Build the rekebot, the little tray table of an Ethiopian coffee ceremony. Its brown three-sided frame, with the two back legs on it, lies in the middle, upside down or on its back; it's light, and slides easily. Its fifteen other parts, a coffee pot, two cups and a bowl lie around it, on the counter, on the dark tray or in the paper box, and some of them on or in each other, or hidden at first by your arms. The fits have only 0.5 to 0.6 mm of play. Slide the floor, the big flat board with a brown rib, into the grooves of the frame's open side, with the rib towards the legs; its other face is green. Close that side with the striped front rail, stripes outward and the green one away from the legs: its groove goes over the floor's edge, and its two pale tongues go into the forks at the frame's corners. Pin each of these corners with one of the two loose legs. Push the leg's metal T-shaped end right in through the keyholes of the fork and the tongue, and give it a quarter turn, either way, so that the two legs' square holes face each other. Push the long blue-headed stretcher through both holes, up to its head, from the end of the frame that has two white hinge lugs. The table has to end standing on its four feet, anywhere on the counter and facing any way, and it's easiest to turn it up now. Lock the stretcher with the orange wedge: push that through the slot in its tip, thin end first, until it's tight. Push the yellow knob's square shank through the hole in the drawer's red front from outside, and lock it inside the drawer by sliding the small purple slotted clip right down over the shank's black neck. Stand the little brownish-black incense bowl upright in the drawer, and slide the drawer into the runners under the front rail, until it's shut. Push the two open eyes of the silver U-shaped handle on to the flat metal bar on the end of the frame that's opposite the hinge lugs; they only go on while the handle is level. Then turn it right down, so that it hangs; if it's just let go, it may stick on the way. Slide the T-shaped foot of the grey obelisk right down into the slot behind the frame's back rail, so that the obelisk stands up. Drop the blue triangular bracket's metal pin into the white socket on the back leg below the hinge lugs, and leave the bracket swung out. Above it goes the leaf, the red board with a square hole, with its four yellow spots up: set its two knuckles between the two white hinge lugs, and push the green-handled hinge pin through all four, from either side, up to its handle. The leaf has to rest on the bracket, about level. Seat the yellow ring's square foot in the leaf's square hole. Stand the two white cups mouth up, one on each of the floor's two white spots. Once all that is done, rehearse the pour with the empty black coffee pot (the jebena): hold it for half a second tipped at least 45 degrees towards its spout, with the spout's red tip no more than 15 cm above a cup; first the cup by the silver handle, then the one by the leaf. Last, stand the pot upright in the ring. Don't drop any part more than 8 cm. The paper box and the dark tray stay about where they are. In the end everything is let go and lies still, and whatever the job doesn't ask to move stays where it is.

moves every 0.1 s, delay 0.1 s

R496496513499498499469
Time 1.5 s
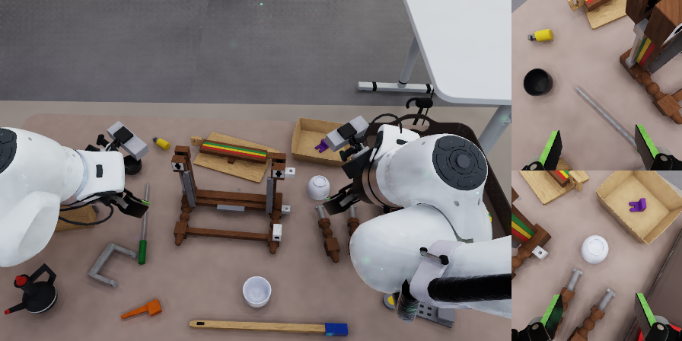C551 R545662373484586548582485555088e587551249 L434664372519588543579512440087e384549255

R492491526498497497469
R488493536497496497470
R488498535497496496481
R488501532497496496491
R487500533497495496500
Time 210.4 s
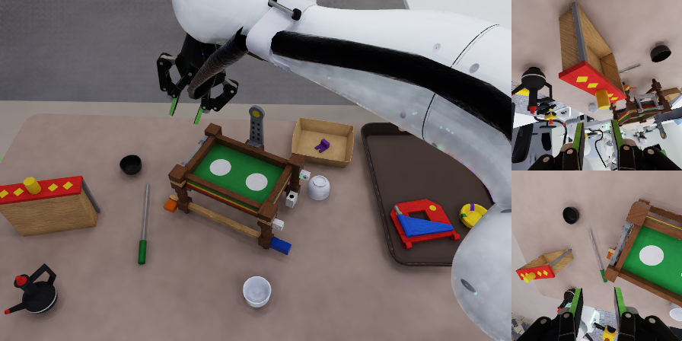C551 R468620387463592492592536484042e564570295 L380635365570570485532488594035e366551267

R517495508497505498500 L502500501500508503500
R523495512496506498500 L502500502501510503500
R533493520496507498500 L505500504501512504500
R520495512497505499500 L504500503500507503500
R516497509497505498500 L504499502500507501500
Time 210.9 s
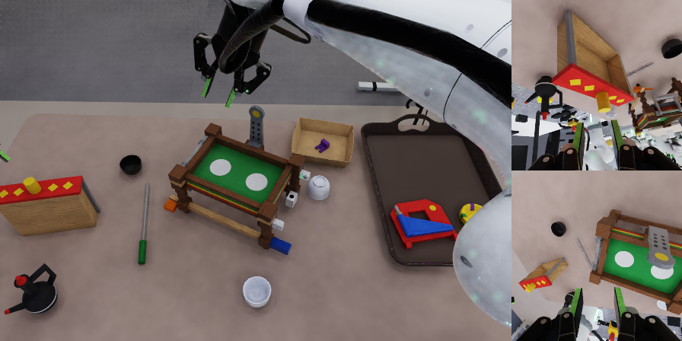C551 R482617393464593489591532472042e567571298 L382635367561575474549490587035e377552276

R522498512496507497500 L503499501500510501500
R535497519496508497500 L505501504499512503500
R521498512497505499500 L506501506499508503500
R516500509497505499500 L504499503500507501500
R522503512497507498500 L503498502500510500500
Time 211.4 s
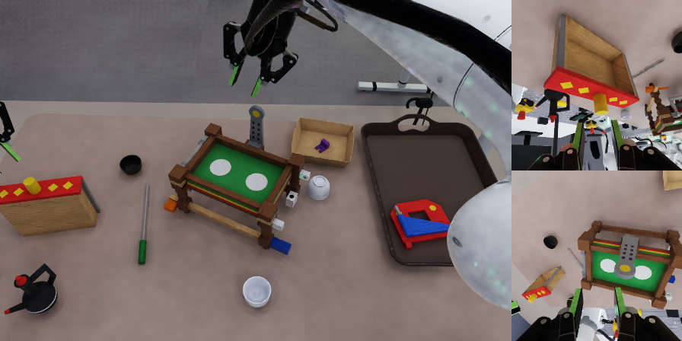C551 R493616399466593487588527460042e569574303 L385636368553577464563493578035e389555286

R534505519496508497500 L507501504498513502500
R521502511497505499500 L506503505498508502500
R515505510497505498500 L504501504499507501500
R521510512497507497500 L504498502499510499500
R531513517496507497500 L508500505498513501500
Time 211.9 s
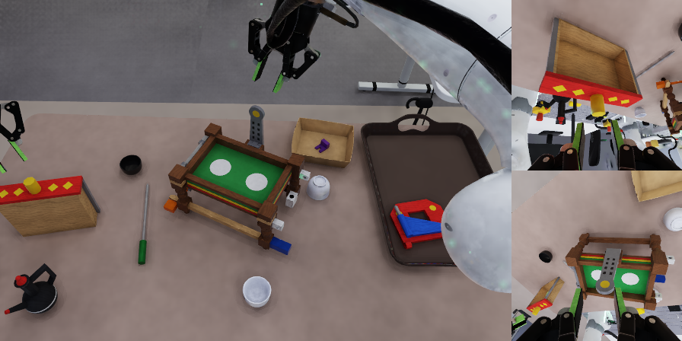C551 R505619405468594486583521449042e571577306 L387637369545577455574496567035e394559292

R519508511498504499500 L507503506498508501500
R514509509498504499500 L504502504498508500500
R518515510498506498500 L505500503498510499500
R528522515497507497500 L509503507497512501500
R517514510498504499500 L508504506497508501500
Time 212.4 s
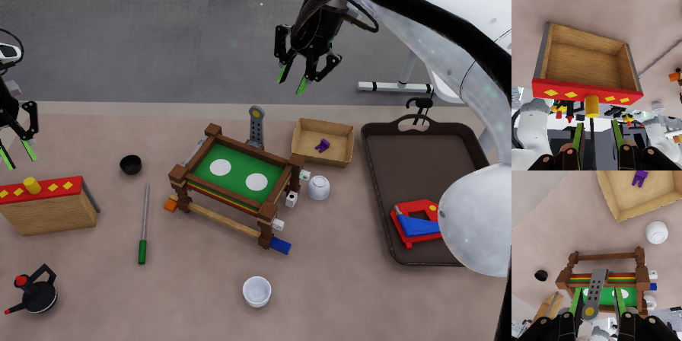C551 R518626412469594484578515440042e573581310 L391638371535576445586499552035e399564300

R511513508498504499500 L505503505497508499500
R516518508498505498500 L507503505497510498500
R524527513497506497500 L512507508496512499500
R515517509499504499500 L508506506497508500500
R511515508499503499500 L507507507497507499500
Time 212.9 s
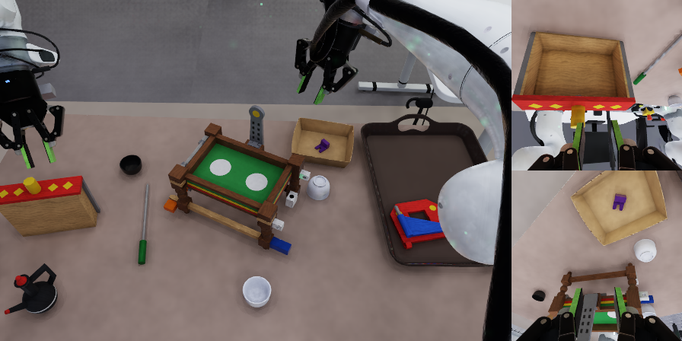C551 R527637417470594482573510433042e576585314 L396642374524572435593501536035e404572309

R514519508499504498500 L511510508496509497500
R521530511498505498500 L518519511494512498500
R512520509499504499500 L512514508496508499500
R510516506499503499500 L509512507498504499500
R512520507498504498500 L511515506499504498500
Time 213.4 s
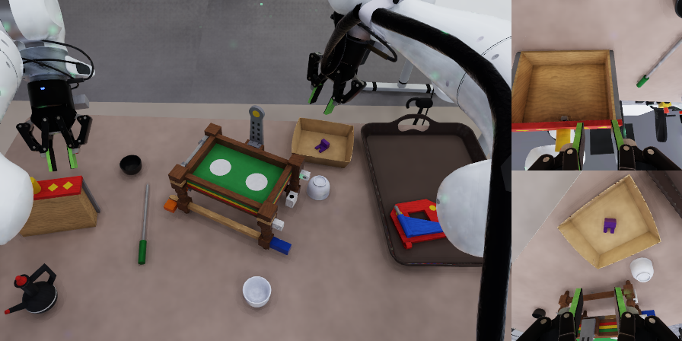C551 R534647420471594481569507428042e578588317 L402649378516567427597501522035e406583317

R518532510498505498500 L517528508497506498500
R511522508499503499500 L513522506498504500500
R508516505500502499500 L506513501
R508517504499503498500 L504507497
R512525506499504498500 L507514495500500499500
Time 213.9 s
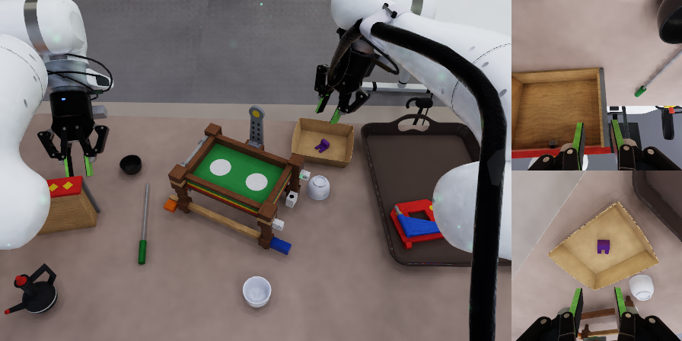C551 R541658423472594480565503424042e579592319 L407659379513565425599500517035e408589321

R509522507 L508516496
R504508503 L504508499
R502506501500501499500
R502509501
R503511502
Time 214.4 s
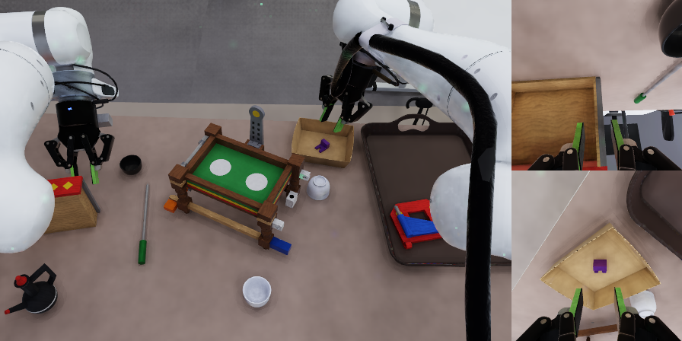C551 R544666425472594479562501422042e580595321 L408663378513564425599500517035e410588320

R503509502500501499500
R503506501
R503507502
R502507502500501499500
R502507502
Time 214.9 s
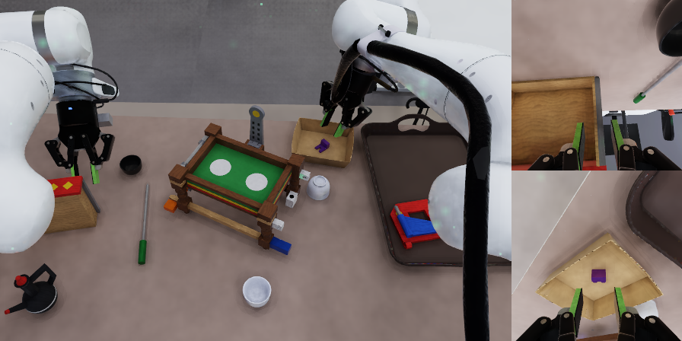C551 R545671425472594479562501421042e580596321 L409663378513564425599500517035e410588320

R502503501
hold
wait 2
R499507499 L502504495
R496513497500500500500 L503508491
R495515496 L504509490
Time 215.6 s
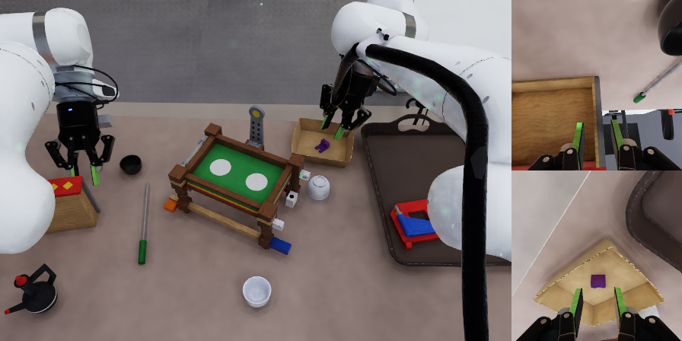C551 R544675425473594479561500421042e580596322 L409665376513564424599500517035e410588319

R497509497500499501500 L502506492501499500500
R498505498 L500504494
R498505498 L500504495
R497507498 L501505496
R497507498 L501505496
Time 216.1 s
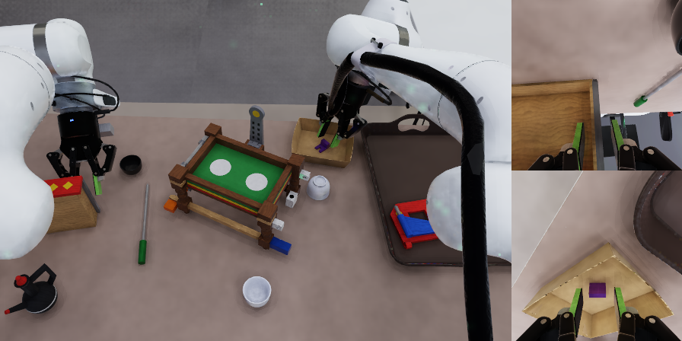C551 R543679424472594478562500422042e579596321 L411667373514564425598499518035e412585316

R498506499 L500505495
R498504499 L499503496
R499502500500500500460 L499501498500501500464
R499500500500500500460 L499500500500501500464
R500500500500501500460 L499500500500500500467
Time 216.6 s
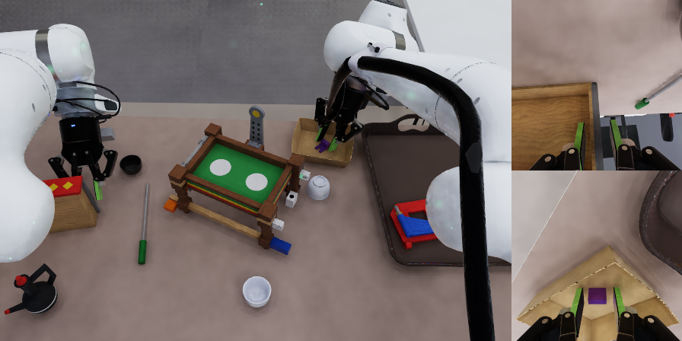C551 R542681423473594479562500422035e579596321 L411669372514564425598499518028e413584315

R500500500500501500470 L499500500500500501476
R500500500500500500478 L499500500500500501486
R500500500500500500479 L499500500500500500486
R500500500500500500479 L500500500500500500486
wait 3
R500485496500498501490 L500484500
R500471492500496501490 L501468500
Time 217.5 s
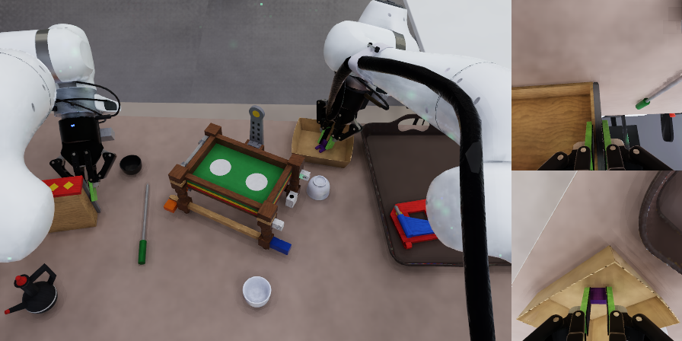C551 R542680423472594479563501422022e579594320 L411668372514564425598499518013e412582314

R502463482500490503490 L502449499502501500490
R504468476500484505490 L503445499504501499490
R504483479500485505490 L507454496505501499490
R503489485500488504490 L508464496505500499490
R502492486500489504490 L508469496505501499490
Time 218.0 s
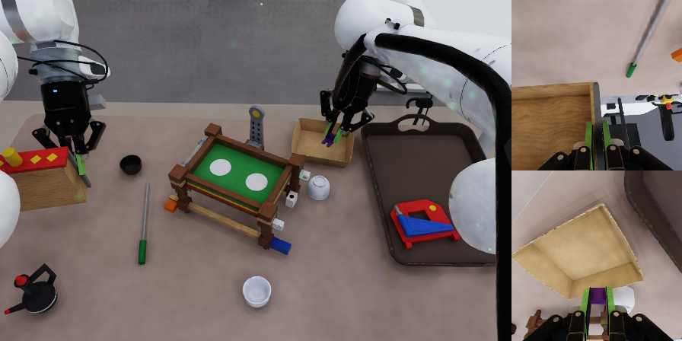C551 R543666415471592473577505437022e581586316 L413644371515569429599496517013e409574308

R502494491500494502490 L505481497
R502492490500493503490 L509480496506501499490
R501493487501489504490 L515478495509502497490
R502491485500489504490 L518470493511502497490
R504488483501487505490 L519473490513502497490
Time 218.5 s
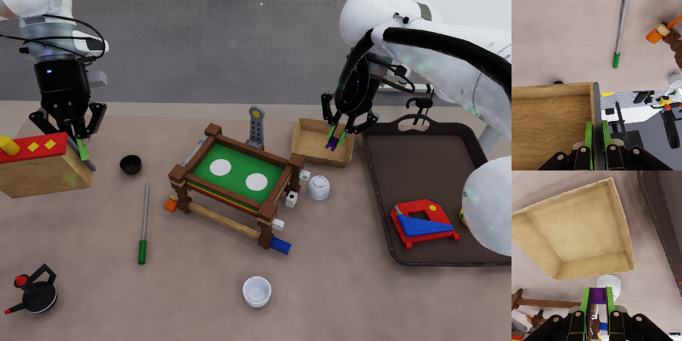C551 R544663408471590469587511451022e583582313 L419631370516577438599490513013e406565298

R503488480501485507490 L524483491516502497490
R502492486500491505490 L519492492511502498490
R503491485500490505490 L519493491511502498490
R502489483501485507490 L522496494515503497490
R503486478501484508490 L536494487519504497490
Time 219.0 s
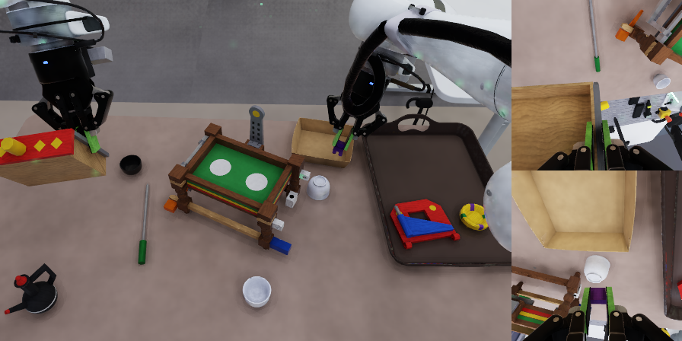C551 R545657400470588463594521473022e585577309 L429623367518589458598483505013e394554281

R504485478501484508490 L532495485517503497490
R502493486500490504490 L516502494510502499490
R501493488500492504490 L521503494510502499490
R502491485501488507490 L527501493513503499490
R503490486501490506490 L526499490512502499490
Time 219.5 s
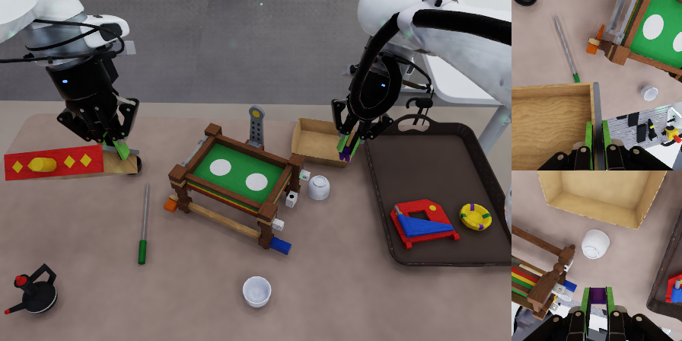C551 R546651390469584456594534498022e586572304 L446621361521596484597478492013e374550268

R504491487501491505490 L522502490510502500490
R501493485501489506490 L525502495512502499490
R502493485500490506490 L531500490512502499490
R503491486500491506490 L528501488511502500490
R502492486501490507490 L528501492511502500490
